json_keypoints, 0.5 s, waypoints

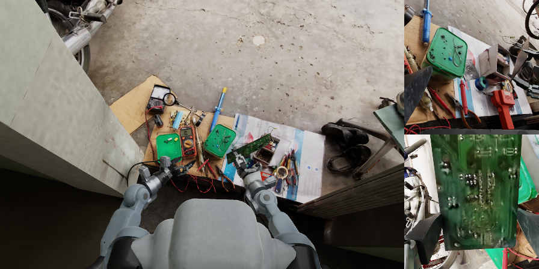R 429 -105 227, 79 39 -47, -43 -18 -88, 76. L 396 105 271, 66 -67 -36, -34 -68 65, 101. Camera 31 17 1516, 36 2 -93, 3 -100 -1
{"right": {"points": [333.5, -152.3, 282.5, 449.3, -96.8, 268.8, 407.9, -113.6, 184.3]}, "left": {"points": [317.6, 184.6, 314.3, 375.8, 63.4, 311.0, 416.7, 146.0, 232.0]}}

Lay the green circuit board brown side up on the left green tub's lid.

{"right": {"points": [275.1, -125.2, 266.6, 356.1, -35.1, 288.0, 358.0, -40.3, 234.2]}, "left": {"points": [318.9, 153.7, 308.6, 363.4, 33.2, 348.4, 406.7, 75.6, 243.2]}}
